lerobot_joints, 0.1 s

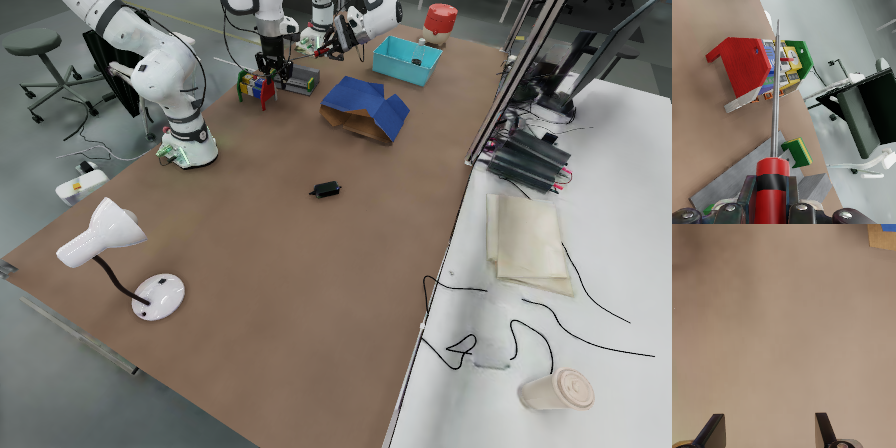R joints 16 -42 36 -157 26 119 -60, 207 -259 235, 0 0 -100, 100 3 0, 59. L joints -7 30 -42 -104 -27 95 67, 234 52 237, -82 -17 -55, -57 36 74, 22. Camera 844 -1147 858, -21 55 -81, 90 44 6
{"right_j1.pos": 15.9, "right_j2.pos": -41.8, "right_j3.pos": 35.9, "right_j4.pos": -157.0, "right_j5.pos": 26.0, "right_j6.pos": 118.6, "right_j7.pos": -59.9, "right_grip.pos": 66, "left_j1.pos": -7.4, "left_j2.pos": 30.1, "left_j3.pos": -42.2, "left_j4.pos": -103.9, "left_j5.pos": -27.3, "left_j6.pos": 95.4, "left_j7.pos": 67.0, "left_grip.pos": 25}

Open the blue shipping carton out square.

{"right_j1.pos": 9.3, "right_j2.pos": -40.6, "right_j3.pos": 33.2, "right_j4.pos": -156.3, "right_j5.pos": 27.0, "right_j6.pos": 118.1, "right_j7.pos": -52.8, "right_grip.pos": 66, "left_j1.pos": -9.1, "left_j2.pos": 34.8, "left_j3.pos": -43.5, "left_j4.pos": -99.8, "left_j5.pos": -23.7, "left_j6.pos": 99.2, "left_j7.pos": 78.7, "left_grip.pos": 0}
